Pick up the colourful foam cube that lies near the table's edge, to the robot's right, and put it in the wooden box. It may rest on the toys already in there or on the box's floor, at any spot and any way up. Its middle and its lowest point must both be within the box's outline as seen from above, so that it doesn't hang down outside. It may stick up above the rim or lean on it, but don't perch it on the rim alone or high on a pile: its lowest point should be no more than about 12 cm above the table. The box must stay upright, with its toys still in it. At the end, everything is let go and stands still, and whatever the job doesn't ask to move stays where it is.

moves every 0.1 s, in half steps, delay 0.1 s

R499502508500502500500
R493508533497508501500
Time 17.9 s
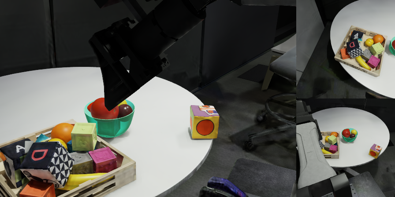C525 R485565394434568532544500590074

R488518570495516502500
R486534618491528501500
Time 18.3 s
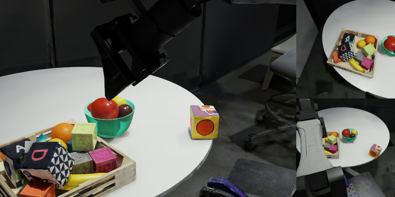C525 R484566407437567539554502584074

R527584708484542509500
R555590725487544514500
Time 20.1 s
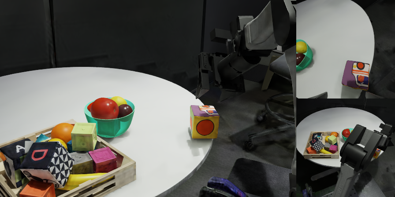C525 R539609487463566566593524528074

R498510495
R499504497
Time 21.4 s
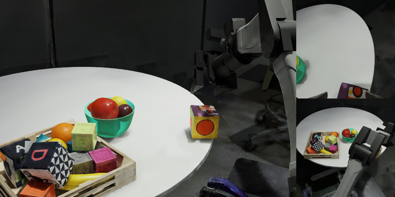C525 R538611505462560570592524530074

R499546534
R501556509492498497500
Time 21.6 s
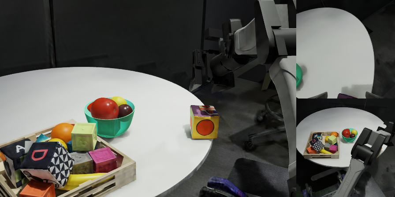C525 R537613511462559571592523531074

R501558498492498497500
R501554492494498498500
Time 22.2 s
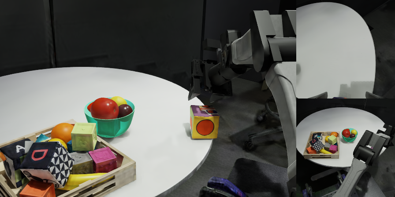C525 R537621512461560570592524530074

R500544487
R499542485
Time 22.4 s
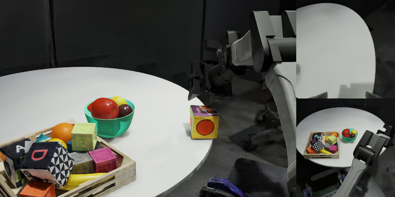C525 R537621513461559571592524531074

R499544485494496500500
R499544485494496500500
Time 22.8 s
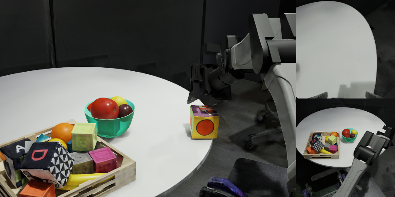C525 R537624512460560570592525531074

R500528487
R502526488
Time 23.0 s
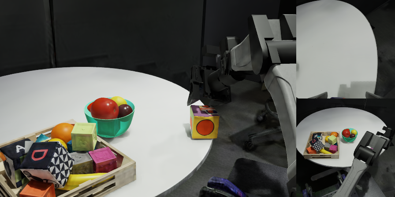C525 R536625512460560569592525531074

R503526486
R503526486
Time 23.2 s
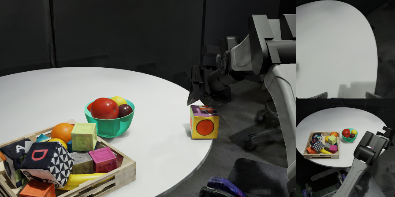C525 R536625512460560570592525531074

R501528485
R502524488
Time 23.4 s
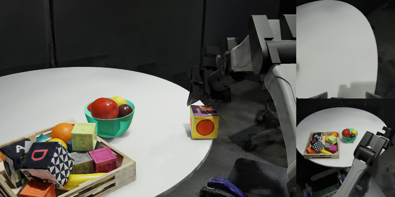C525 R536626512460560569592525531074

R503516492
R501508496
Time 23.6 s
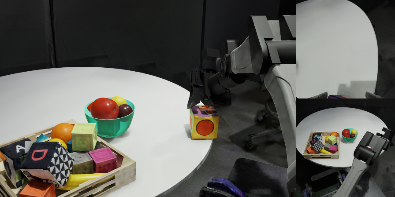C525 R536628511460561568592525531074

hold
hold
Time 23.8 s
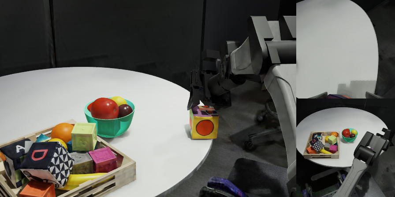C525 R537628511460561568592525531074

hold
hold
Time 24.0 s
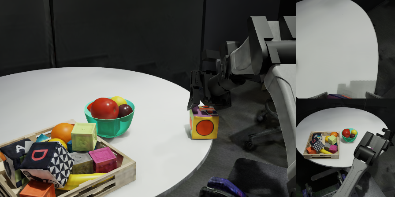C525 R537628510460561568592525531074

R500500500502500501495
R500500500500500500495
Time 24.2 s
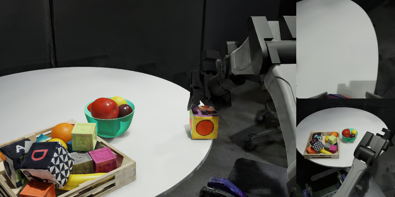C525 R537628510460561568592525531073

R500498500500500500495
R501496503500500500495
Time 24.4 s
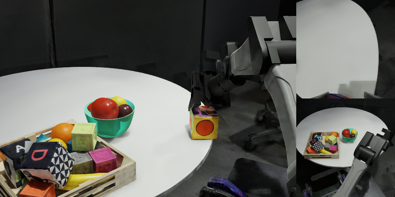C525 R536629510460561568592525532068

R502496501500500500495
R501496503500500500495
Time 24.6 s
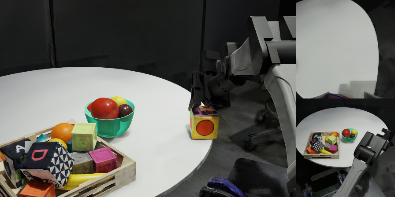C525 R536629510460561568592525532066

R502496501500500500495
R502496501500500500495
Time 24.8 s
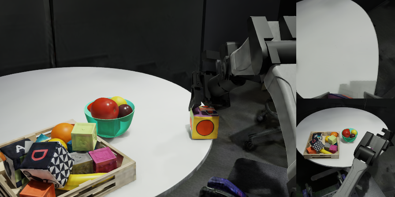C525 R536629510460561568592525532065

R500488500500500500507
R499480502
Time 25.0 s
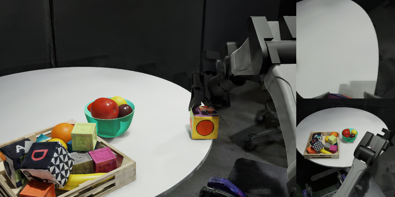C525 R536629510460561568592525532065

R501460498
R501438496
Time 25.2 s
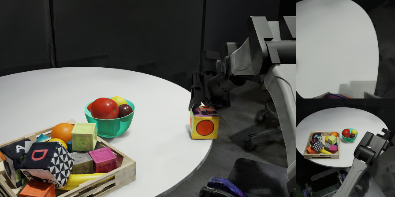C525 R536629510460561568592525532065

R496406486
R491374478
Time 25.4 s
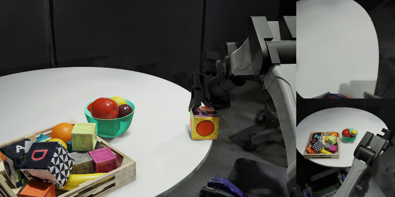C525 R536629509460562567592525531065

R479344469506496500500
R478362478508496501500
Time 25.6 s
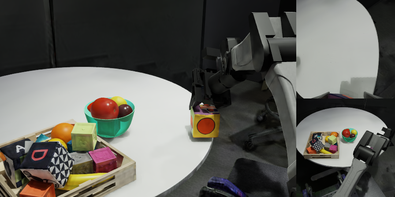C525 R536624508460563566592526531065

R468368465506494500500
R455390446500492500500
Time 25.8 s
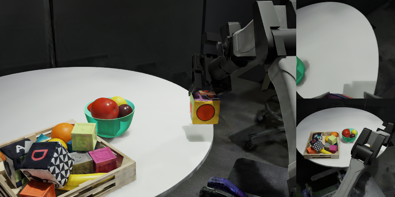C525 R535613508459560568591525533065

R443398427496488499500
R453418439498490499500
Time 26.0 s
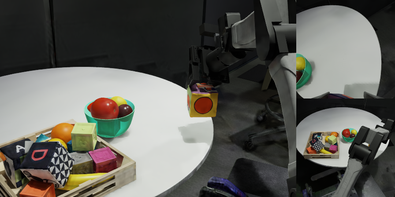C525 R532607505457561567590525535065

R471434460
R493456478
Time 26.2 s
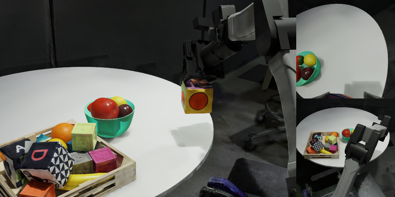C525 R527602501455561566589525538065

R504474482
R506476483
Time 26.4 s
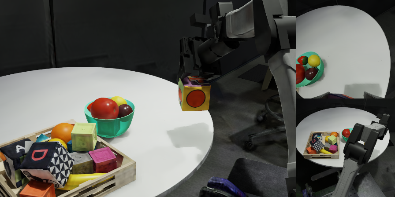C525 R526601500455560565589525539065

R505472487
R505470491
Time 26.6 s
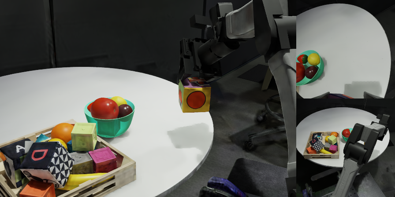C525 R526601499455562564589525539065

R503470497
R504478501
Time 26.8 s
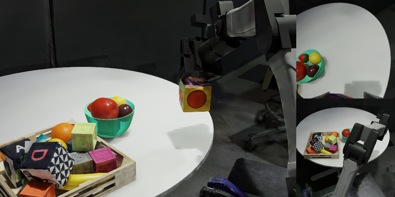C525 R526599498455562564589525539065

R504492501
R504506501
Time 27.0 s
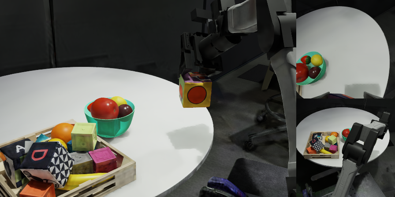C525 R526596498454560566589524539065

R504510499
R504510499
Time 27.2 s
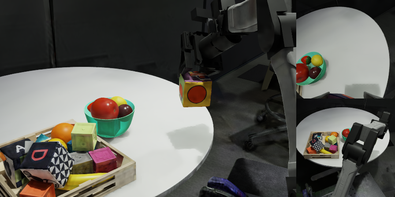C525 R526596498454560566589524539065

R502508501
R501506503
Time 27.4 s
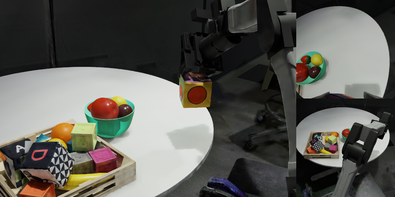C525 R526597498455561565589524539065

R501504503
R501504503
R501504503
R501504503
R499504502
R499504502
R499504502
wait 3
R477502492498496499500
R421502466498486499500
R345502423498470499500
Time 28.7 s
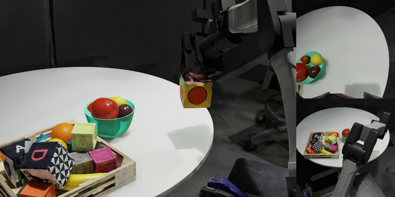C525 R526597498455561565589525539065

R273500368496452499500
R312486390500460500500
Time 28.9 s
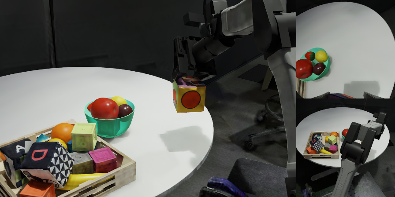C525 R516601492451563559586525544065

R306458371508456503500
R321446351511458504500
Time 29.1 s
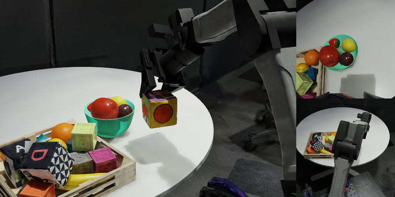C525 R495603479442566548578526557065

R330452324509456505500
R340458326509456505500
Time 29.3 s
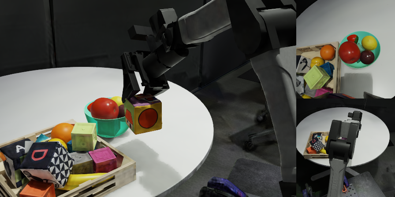C525 R484602468438566541571526565065

R383462373510468508500
R444466442510486508500
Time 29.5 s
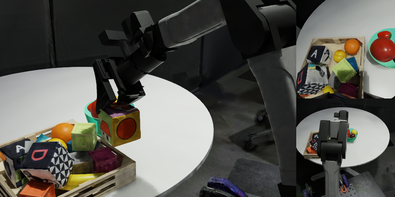C525 R469601451432566531560526576065

R489468496510502508500
R500466517510506508500
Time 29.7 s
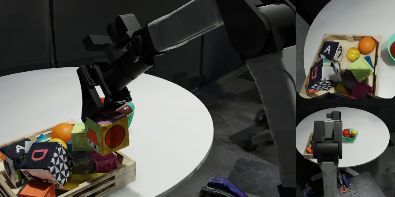C525 R465601445430566527556526579065

R499466515508506507500
R499466510508504507500
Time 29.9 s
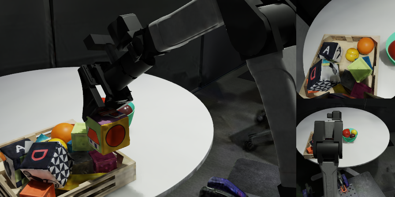C525 R465601446430566528556526578065

R497468509508504507500
R497470509509504505500
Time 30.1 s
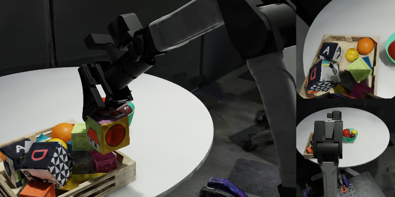C525 R465600446430566528556526578065

R499478508507504505500
R501492504
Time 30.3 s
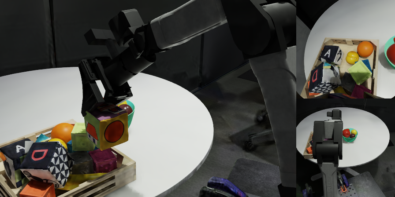C525 R465597447429563531556525579065

hold
R503508499
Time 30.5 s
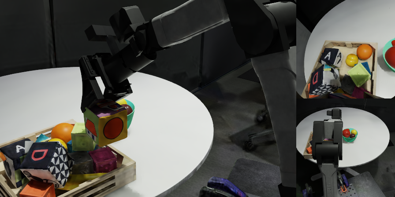C525 R465596447428562532557525579065

R501508498
R501506498
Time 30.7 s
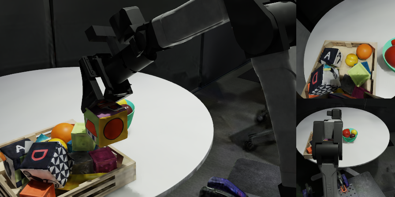C525 R465596447428562532557525578065

R501506498
R501506498
R501506498
R501506498
R501506498
R501506498
R495524507
R490544518
R487562525
R484572526496502499500
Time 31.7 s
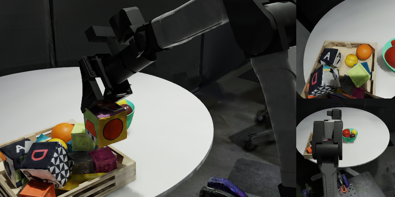C525 R464597448428562533557525578065

R488562523
R488544521
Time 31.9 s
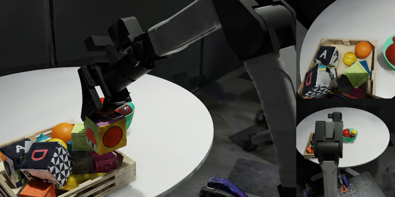C525 R464604449430564531558525578065

R486532521
R486530521
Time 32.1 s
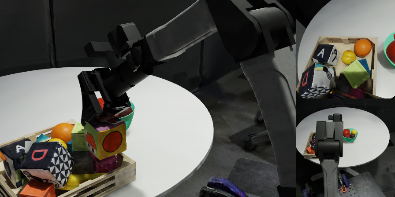C525 R464606450430564531558526578065

R490530516
R494532513
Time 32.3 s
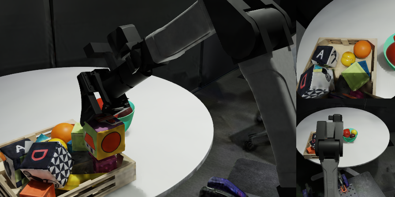C525 R463607451429563532558525578065

R494532511
R495536509
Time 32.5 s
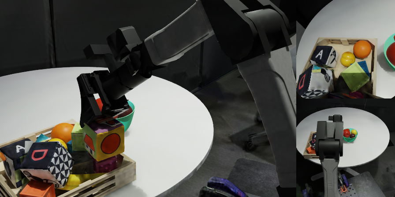C525 R462608451429563532558525578065

R498536506
R499538504
